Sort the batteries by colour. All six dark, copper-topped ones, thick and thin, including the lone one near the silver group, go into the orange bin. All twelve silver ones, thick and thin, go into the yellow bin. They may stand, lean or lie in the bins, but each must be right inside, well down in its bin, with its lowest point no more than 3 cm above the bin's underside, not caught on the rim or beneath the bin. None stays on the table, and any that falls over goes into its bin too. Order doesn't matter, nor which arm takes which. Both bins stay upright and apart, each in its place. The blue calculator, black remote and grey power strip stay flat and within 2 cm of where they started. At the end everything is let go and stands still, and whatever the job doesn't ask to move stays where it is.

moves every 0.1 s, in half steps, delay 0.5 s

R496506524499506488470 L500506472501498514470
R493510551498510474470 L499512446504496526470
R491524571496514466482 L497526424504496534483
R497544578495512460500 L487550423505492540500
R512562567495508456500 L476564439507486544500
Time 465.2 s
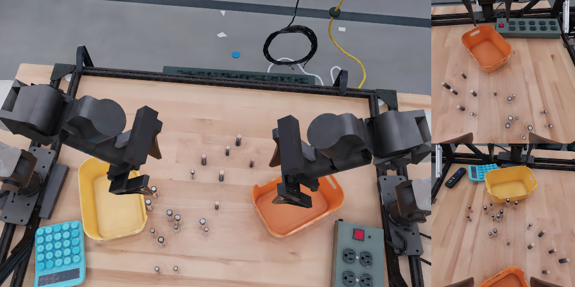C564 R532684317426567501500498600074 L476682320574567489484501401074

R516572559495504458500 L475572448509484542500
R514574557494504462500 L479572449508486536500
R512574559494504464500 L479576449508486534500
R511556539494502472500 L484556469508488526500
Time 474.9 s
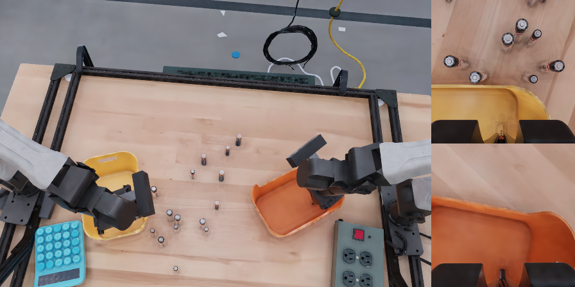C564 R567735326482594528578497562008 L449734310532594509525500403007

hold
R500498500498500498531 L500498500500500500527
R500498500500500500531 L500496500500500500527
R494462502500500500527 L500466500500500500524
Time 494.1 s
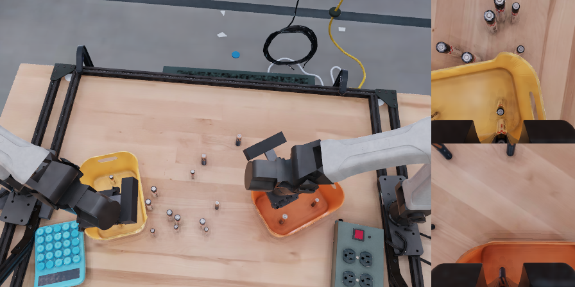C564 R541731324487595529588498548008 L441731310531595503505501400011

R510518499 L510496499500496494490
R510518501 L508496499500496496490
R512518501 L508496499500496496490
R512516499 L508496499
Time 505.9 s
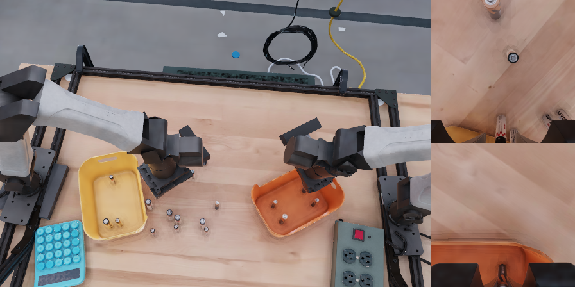C564 R563734335488595529588496547012 L469734330505600504556501417039

R500496500500500502523 L500498500500500500462
R500496500500500502523 L500498500500500500462
R498466500500500502521 L500498500500500500476
R496438498 L500498500500500500490
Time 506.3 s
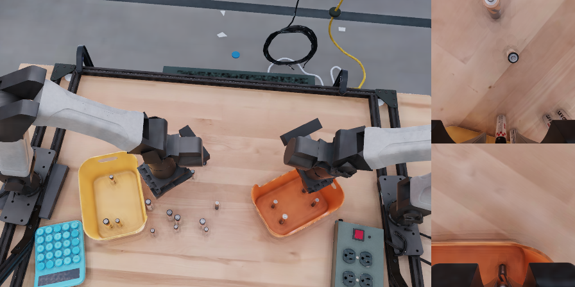C564 R563734335489595530588496547012 L469734330504600504556501417039

R496436498 L500498500500500500490
R470412496 L500468500500500500490
R455402491 L500438500
R441412484498500494500 L502412500
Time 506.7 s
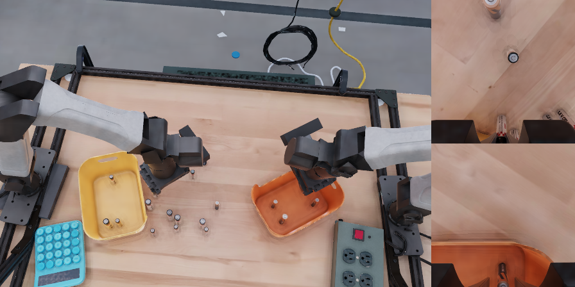C564 R563733335488595530588496546034 L469734330504600504556501417011

R435436482497502492500 L510394499502500494490
R443462482497502486500 L508390499502500494490
R471484488497504484500 L500418500
R461488488499504488500 L470440504500508502490
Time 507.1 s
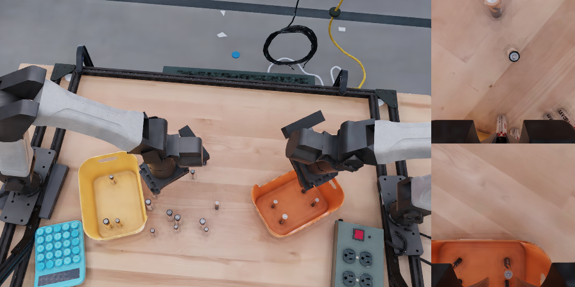C564 R559723335485594531588499547034 L468733330503600504556502417011

R451490487499504490500 L442454508500516504490
R427488483499502492500 L427454511500522502490
R441492488 L441462510500518500490
R443500490 L437476512500520500490
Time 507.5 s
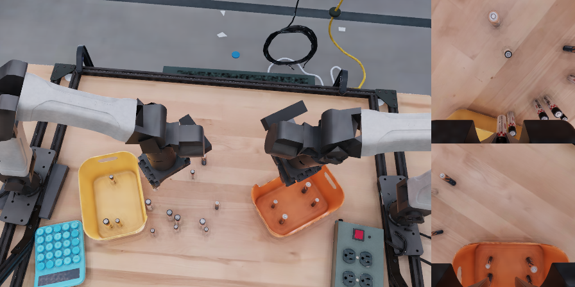C564 R546711332483594530588500548034 L470720330506600504556500417011

R443506490500502494500 L433490514500522502490
R423512487500502494500 L419496517500524502490
R437512486 L439492514500520500490
R441522488 L443494514500520496490
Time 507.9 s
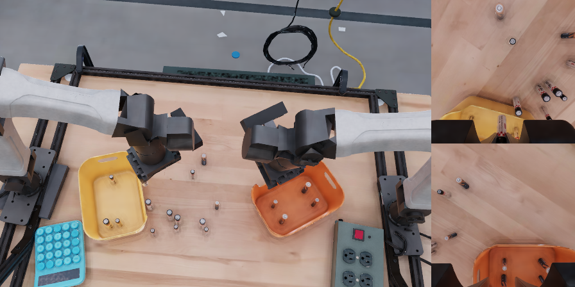C564 R536709330485594530588498548034 L463713331505600504552501414011

R443528490500502494500 L441502512500522496490
R427536489500502494500 L429510515498524498490
R441534490 L449506511498522498490
R455550489500502494500 L465522510500520496490
